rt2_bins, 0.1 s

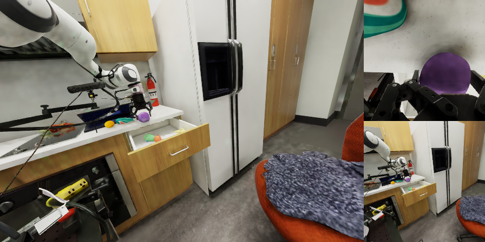R 570 373 166, -5 -17 -98, 98 -22 -1, 87. Camera 252 -374 355, 62 72 -31, 71 -69 -16

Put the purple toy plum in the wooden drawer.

0 128 128 128 128 128 128 12
